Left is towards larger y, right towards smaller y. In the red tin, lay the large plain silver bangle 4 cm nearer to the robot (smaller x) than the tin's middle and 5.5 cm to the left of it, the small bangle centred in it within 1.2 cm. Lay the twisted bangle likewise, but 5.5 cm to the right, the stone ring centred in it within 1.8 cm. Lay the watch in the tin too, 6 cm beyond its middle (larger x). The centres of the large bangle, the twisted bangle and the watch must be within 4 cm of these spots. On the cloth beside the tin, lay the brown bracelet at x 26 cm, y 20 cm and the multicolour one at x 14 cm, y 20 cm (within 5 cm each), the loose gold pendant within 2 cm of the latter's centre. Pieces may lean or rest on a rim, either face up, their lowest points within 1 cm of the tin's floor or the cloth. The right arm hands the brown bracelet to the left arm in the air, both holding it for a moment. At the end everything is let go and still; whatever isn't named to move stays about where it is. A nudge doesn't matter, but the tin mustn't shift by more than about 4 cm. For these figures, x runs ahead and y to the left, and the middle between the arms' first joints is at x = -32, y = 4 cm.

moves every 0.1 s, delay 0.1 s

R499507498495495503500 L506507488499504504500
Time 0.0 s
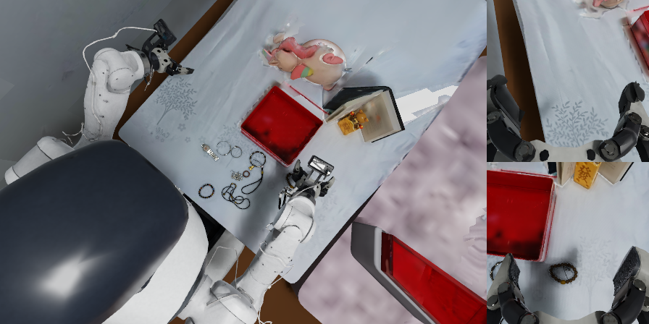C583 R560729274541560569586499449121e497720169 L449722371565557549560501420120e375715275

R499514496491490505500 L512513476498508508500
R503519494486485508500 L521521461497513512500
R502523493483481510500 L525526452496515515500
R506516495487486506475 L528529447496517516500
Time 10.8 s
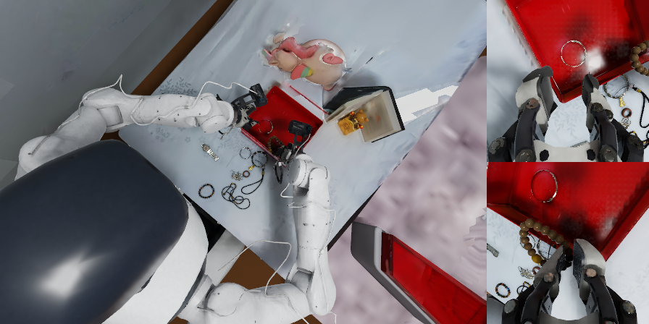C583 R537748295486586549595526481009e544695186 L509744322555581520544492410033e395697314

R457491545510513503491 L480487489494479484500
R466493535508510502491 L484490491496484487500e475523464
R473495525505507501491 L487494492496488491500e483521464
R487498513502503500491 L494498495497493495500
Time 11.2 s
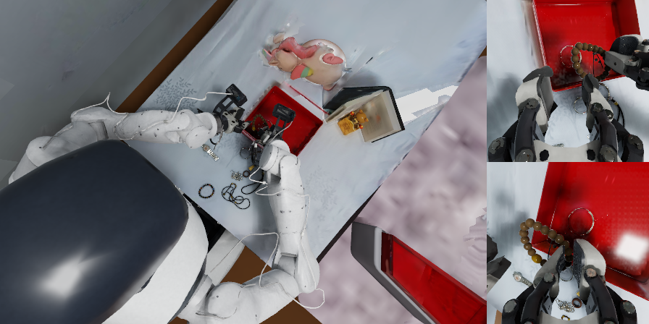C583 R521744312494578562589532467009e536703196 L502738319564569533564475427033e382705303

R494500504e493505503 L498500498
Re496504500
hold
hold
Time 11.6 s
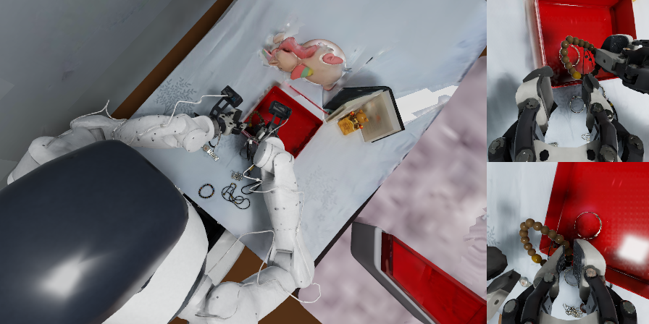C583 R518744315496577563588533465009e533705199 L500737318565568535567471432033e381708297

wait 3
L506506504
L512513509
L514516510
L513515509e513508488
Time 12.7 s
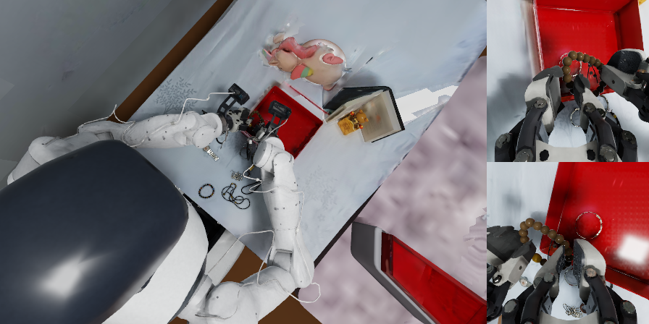C583 R518744315496577563588533466009e533705199 L506743322565567535567470432012e386711294

L500501499500501500488
L500501498500501500488
L500501498
L500501498
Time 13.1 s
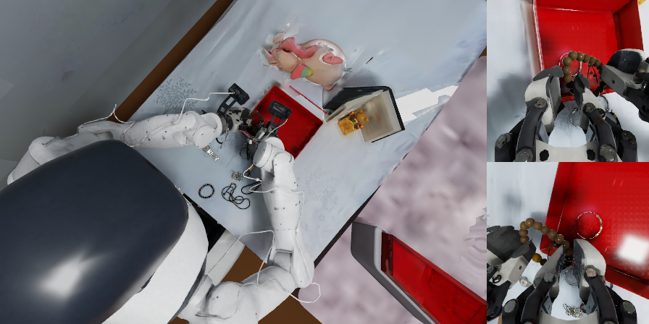C583 R518744315496577563588533466009e533705199 L506743322565567535567470432012e385711294

L500501498
L500501498
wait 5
R501500501500500500514
R501500501500500500513
R501500501500500500511
L500498504500499500490
L500498504500499500490
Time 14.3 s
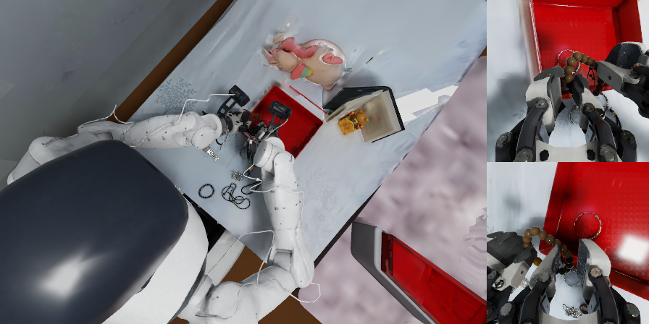C583 R518744316496577563588533465021e533705199 L506743320566568533566470431010e385711294

L500499504501499500490
L500499503
R501490490 L500499503
R503481481 L500499503
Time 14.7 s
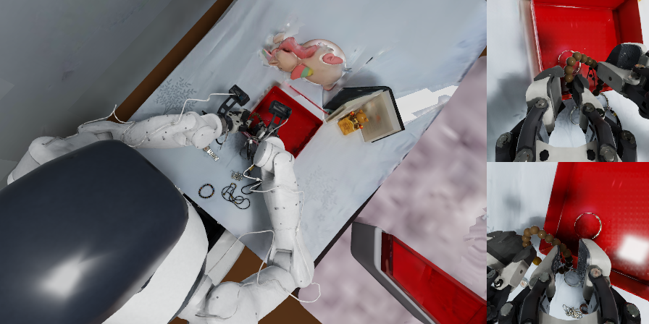C583 R518743315496577563588533465021e534705197 L506743321565568534566470431010e385711294

R518486467500500496500 L500499503
R531496456499500493500 L500500502
R539502449497500492500 L498503516495503502490e502499502
R539501449498499492500 L496507530490507504490e504495512
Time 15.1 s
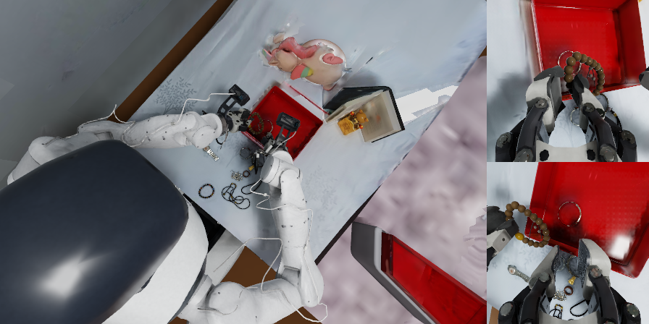C583 R527739302501578563590527465021e539701185 L506744321565569532565470431010e386710295

R540501449498499491500e506483448 L492509554486509506490
R540501448497500491500e503480449 L490512565483512508490
R539501448497500492500 L489518572487509506490
R539501448498500492500 L491526569490506505490
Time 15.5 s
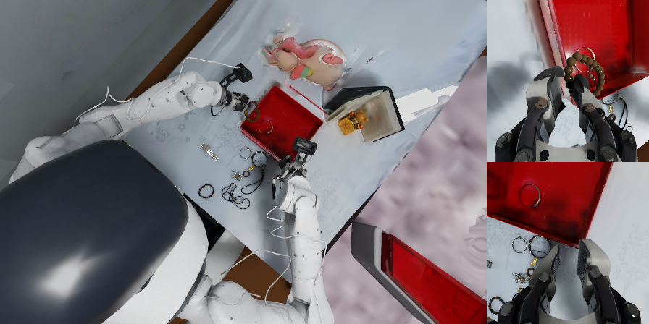C583 R542738284509579561593516466021e542695168 L503748335562578506557460428010e390706303

R538502449497500492500 L491538557494502504490
R536503451497500492500 L493541551
R528502462498500494500 L494538535
R520503471497500495500 L495530525
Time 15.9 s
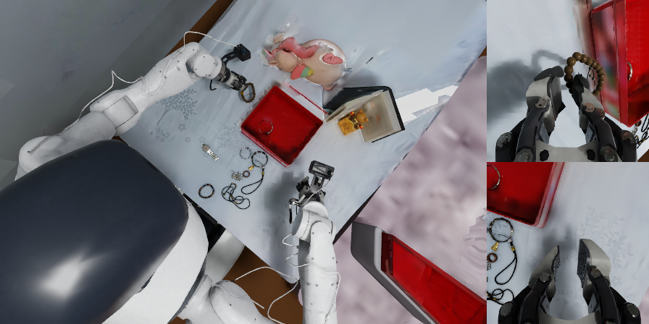C583 R559738263518578560594504466021e544677149 L500764360560580497554456428010e403698312

R508502485498500498500e499486492 L498520513
R501502494 L499515506
R497502499 L500508501500500500514
R498501499 L500503500500500500514
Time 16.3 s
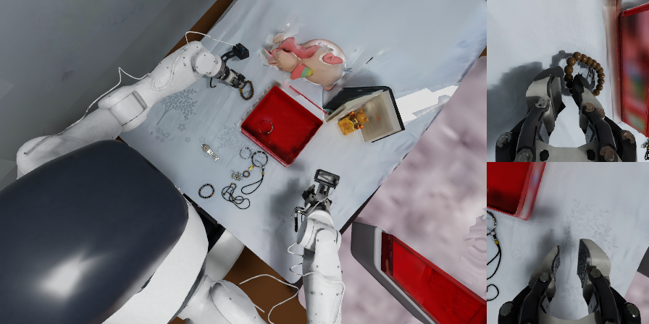C583 R563739258521578558594500466021e544671145 L499771365559581497555456429011e410695314

L500500500500500500512
hold
hold
hold
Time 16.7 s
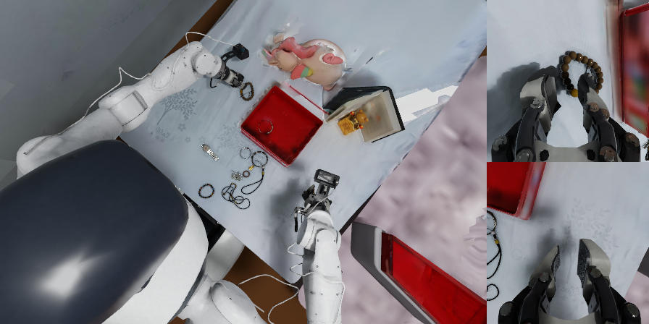C583 R563739258521579558594501466021e544671145 L499772365559581497555456429023e409695314

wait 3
L493489498501501500500
L486478495501502501500
L488471475504507504500
L494469456507512508500
L499470442509515509500
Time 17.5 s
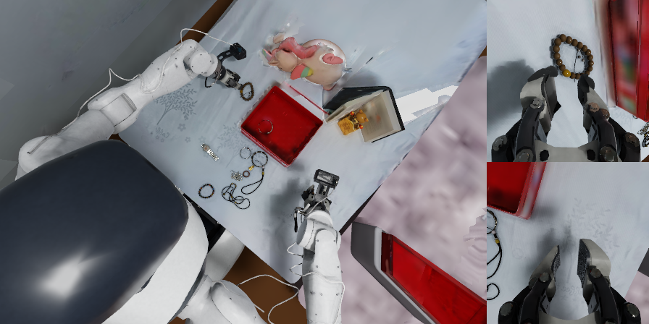C583 R563739258521579558594501466021e544671145 L495765362556583496554460426023e401697313

L499471442509515509500
L498479438508516510500
L498485437508515510500
L498496434508515510500
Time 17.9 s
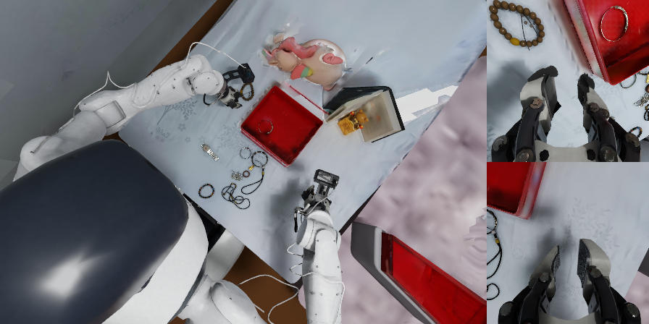C583 R563739258521579558594501466021e544671145 L493753336540592497541479411023e394699312

L499503434508516510500
L499512437508515510500e512497503
L499517442508514509500e516495504
L498517458506512507500
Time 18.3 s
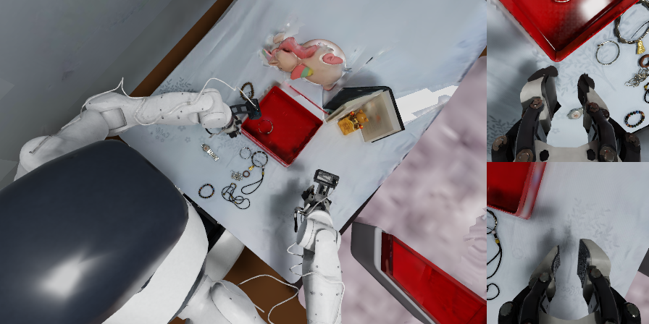C583 R563739258521579558594501466021e544671145 L492756311526597501524495403023e397699311

L499514468504509505500
L500508486502504503500
L500503494e504495505
Le501494507
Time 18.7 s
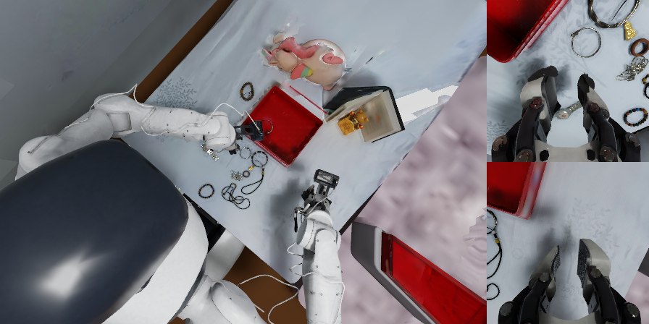C583 R563739258521579558594501466021e544671145 L492760300520598503514500401023e401699311

L500500503
hold
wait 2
L501501500502493497500
L503500498503487493500
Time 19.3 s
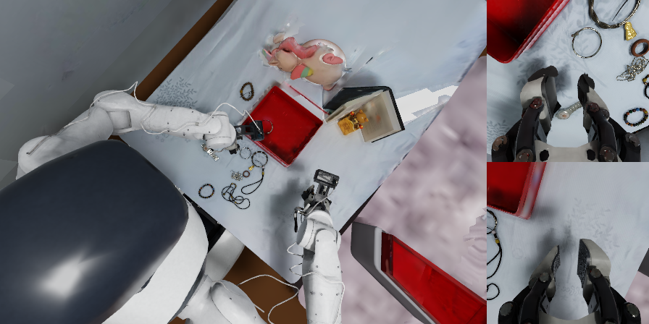C583 R563739258521579558594501466021e544671145 L492760300521598505516501401023e401698312

L505501493504482489500
L507501493506478486500e489509491
L506501490505478486500e491512486
L505501491505480487500
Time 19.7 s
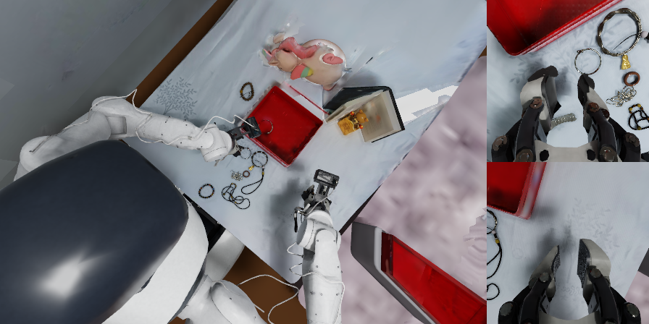C583 R563739258521579558594501466021e544671145 L496760300534592521545504411023e398702308

L504502491502483491500
L503502491500486496500
L502500496500492498500e502512480
L500501496e499507489
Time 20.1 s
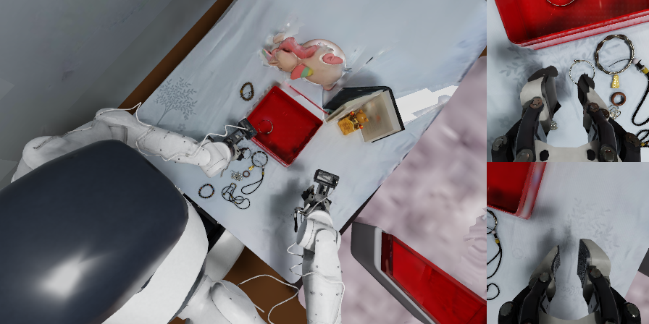C583 R563739258521579558594501466021e544671145 L497760298538587533564501423023e397707302

hold
hold
hold
L502514500495500505500
L502528501491500510500
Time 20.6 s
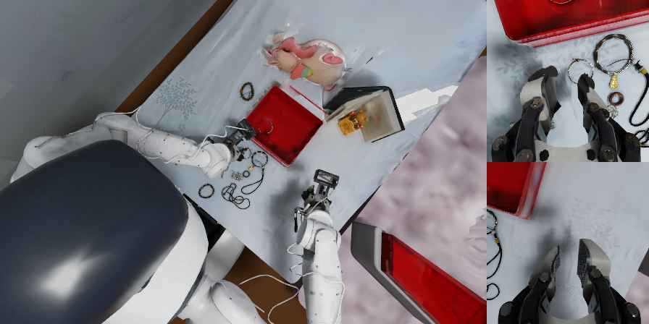C583 R563739258521579558594501466021e544671145 L497761297536588531565500424023e398708299

L502531506492500511500
L502528506493500510500e518506485
L502521504496499506500e511507482
L500518500498498502500
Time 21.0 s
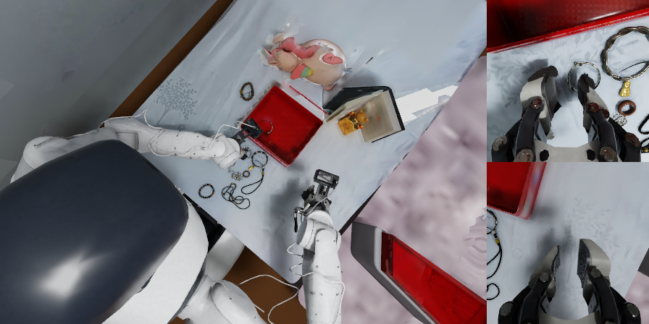C583 R563739258521579558594501466021e544671145 L498772299524595522564501423023e404710296

L499510500499500501477
L499504500499500501477
L499502501500500501487
L499501501
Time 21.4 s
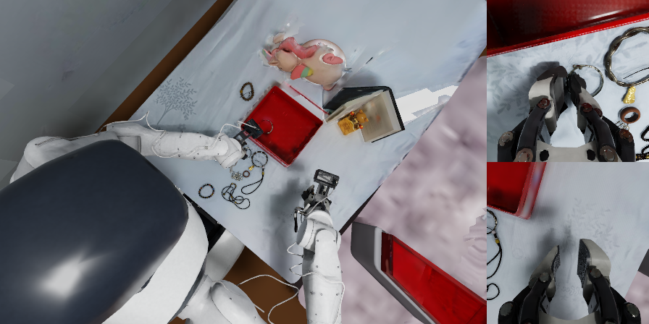C583 R563739258521579558594501466021e544671145 L498775298523595520564500424004e404711293

L498501501
L499501501
L499487501503500497497
L498472500505500494497
L499456498508500489497
L499448497511500486497e476506492
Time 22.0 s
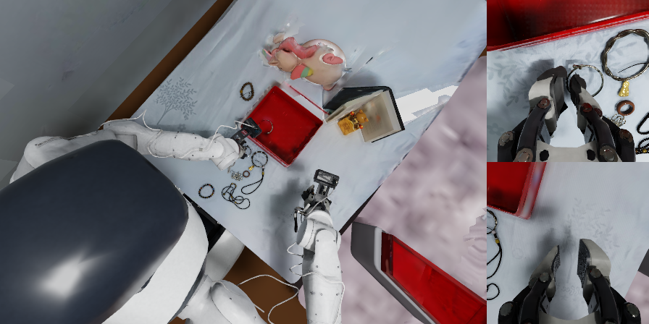C583 R563739258521579558594501466021e544671145 L498767299529592526565501424004e402711294

L498457495510501488497e480509483
L497470493505501492497
L498485497503500496497
L500495500e497503494
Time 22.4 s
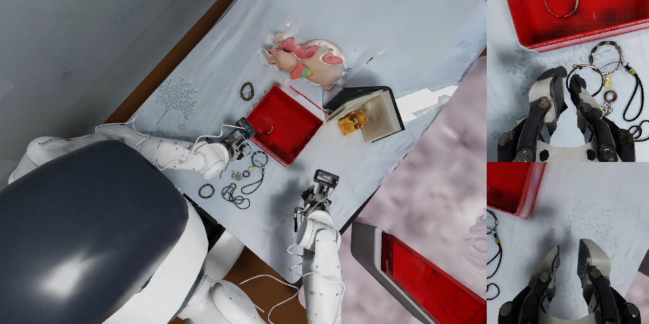C583 R563739258521579558594501466021e544671145 L498753298541584536565501424004e395712292

Le498503493
hold
hold
hold
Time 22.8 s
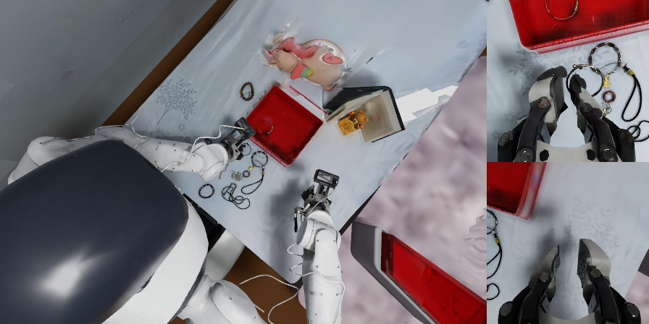C583 R563739258521579558594501466021e544671145 L498751298542583537565501424004e395713290

L508498511502499500497
L517496522504498500497
L528493536508497499497e526503489
L535493544510496499497e532502485
L533509541503495506497
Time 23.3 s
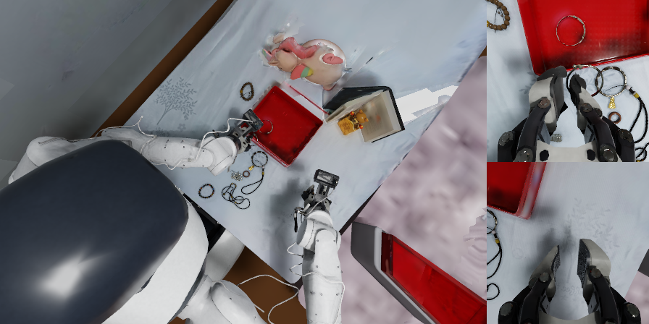C583 R563739258521579558594501466021e544671145 L506749309542579545567507426004e403712289

L530519539498495513497
L522530532493495518497
L516539523490496520497e559474499
L509535515492497516497e548475497
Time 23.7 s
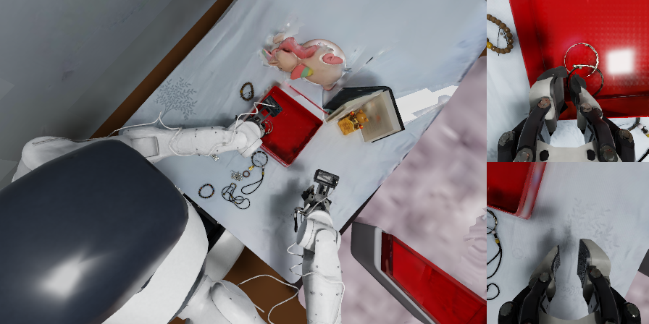C583 R563739258521579558594501466021e544671145 L516760322523588542569517429004e422707289

L506526509493497512497
L503518507497498506497
L502512504
L499508501500500500514
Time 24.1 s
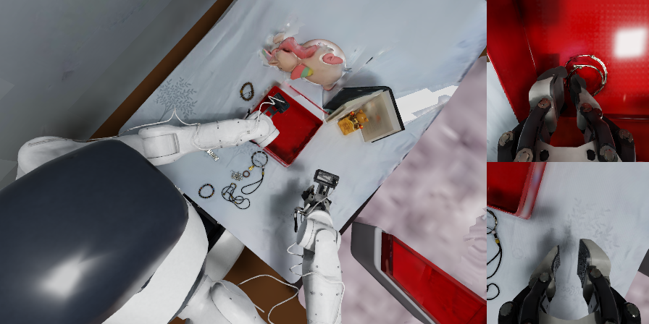C583 R563739258521579558594501466021e544671145 L519770325509593536568521430004e436699288

L500503500500500500512
L500500500500500500509
Le500498505
Le500498505
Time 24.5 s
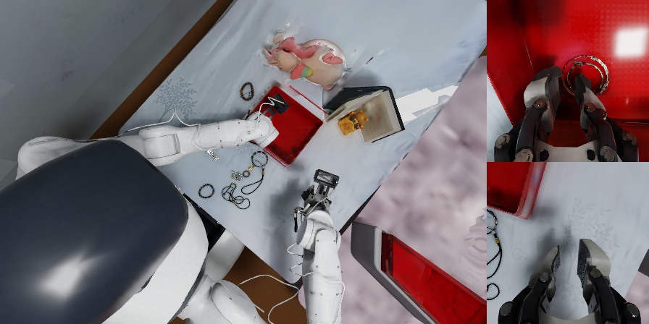C583 R563739258521579558594501466021e544671145 L518771325509593535568520430014e436699288

L500498503
L501499502
hold
hold
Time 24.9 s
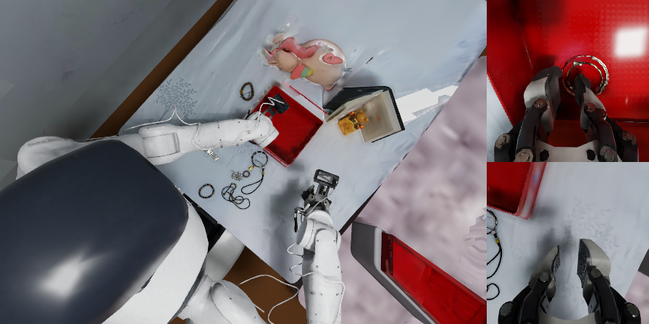C583 R563739258521579558594501466021e544671145 L518771325509593536568520430014e436699289

hold
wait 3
L499486496501500497500
L498472491503499494500
L496460479507498483500
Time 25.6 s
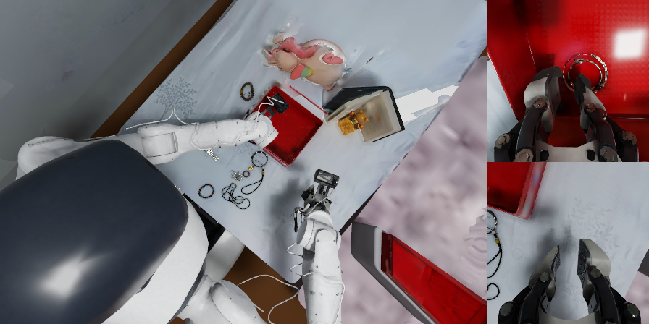C583 R563739258521579558594501466021e544671145 L518767324511592537569520431014e432701289

L493455467510498475500
L487465452506499476510
L486474446502499479510e454529455
L485500446491498490507e472521448
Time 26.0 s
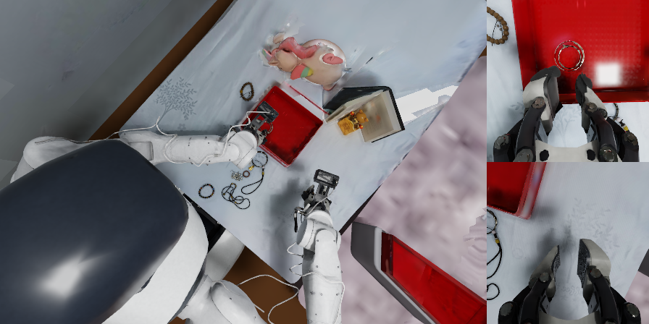C583 R563739258521579558594501466021e544671145 L516752314533581548576507435017e416711286

L483524445479497500500
L487527464481497503500
L492524478485497503500e500503469
L496514491492498502500e501501475
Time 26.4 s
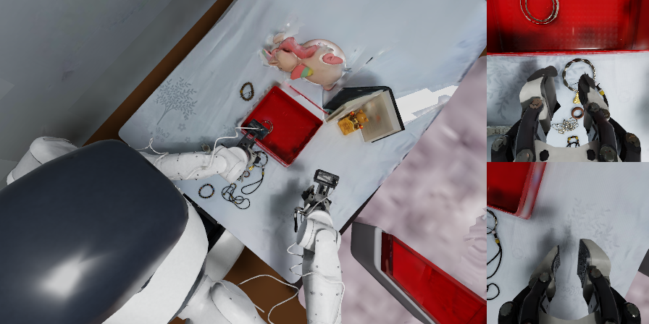C583 R563739258521579558594501466021e544671145 L511757294538587532578489438024e409716270

L497507495496499501500
L498501501
hold
hold
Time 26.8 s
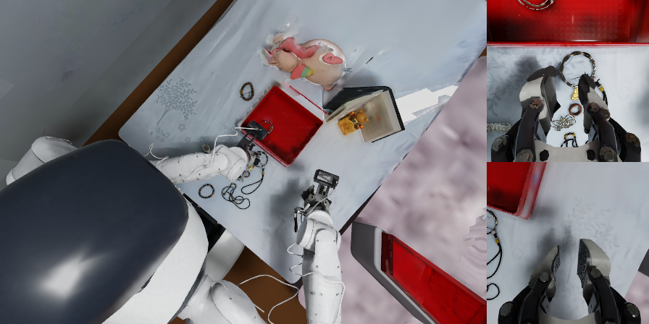C583 R563739258521579558594501466021e544671145 L510760292536589528579487440024e410716265

L499515501496500502500
L498529502492500505500
L497533504492500506500
L499528504494500505500
L500522503497499503500e508498497
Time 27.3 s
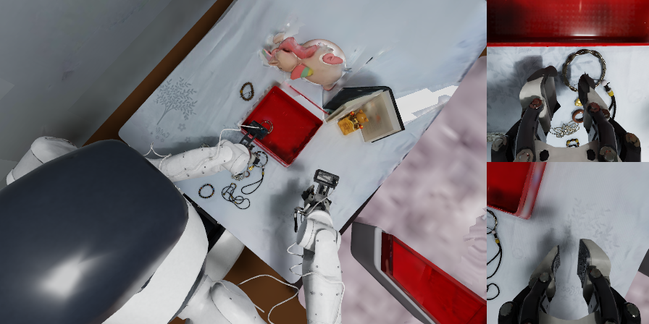C583 R563739258521579558594501466021e544671145 L509770292531593518579485440024e412716265

L500516502
L499509500499500501476
L499504499499500501476
L499502500500500500486
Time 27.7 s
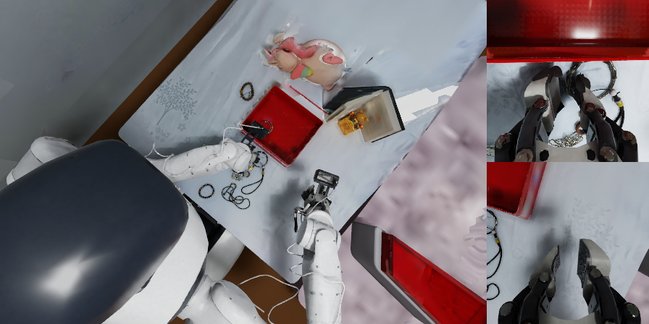C583 R563739258521579558594501466021e544671145 L510775293529594517580486441010e414715265

L499501500500500500494
L499501500500500500494
L499501500500500500494
L499486500503500498494
L499472499506500496494
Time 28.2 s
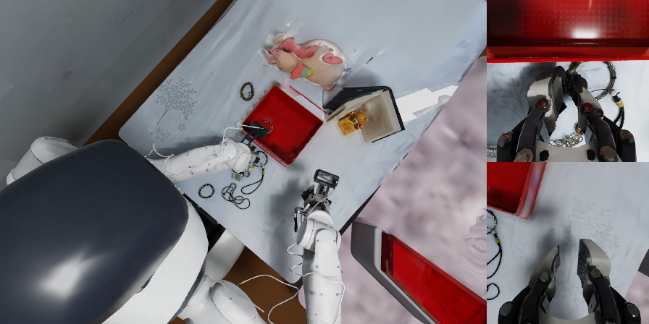C583 R563739258521579558594501466021e544671145 L509774293530594518580486441007e413716264

L500455498510501491494
L499448497513501488494
L499456496511500489493e481503481
L500467495508500492493e488501478
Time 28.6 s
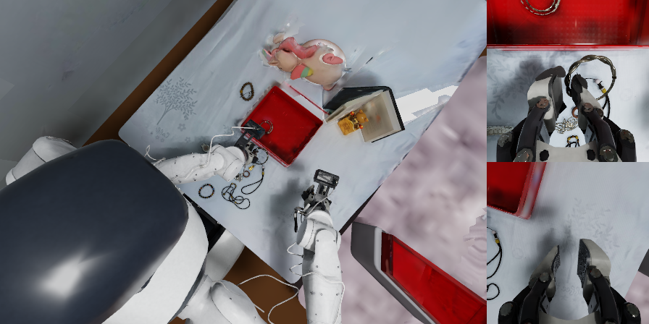C583 R563739258521579558594501466021e544671145 L509757293541586532578486439007e407717263

L499484495503500496493
L500495497
hold
hold
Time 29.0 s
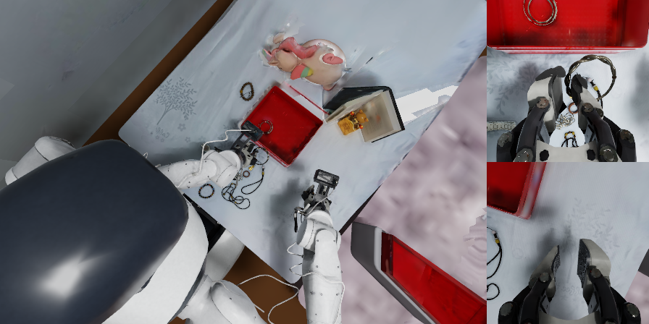C583 R563739258521579558594501466021e544671145 L509751292545582536577484438007e404717258

hold
L513501510498502502493
L525502519496503504493
L541500535494502506493
L550502541493503507494
L545520539493504508493
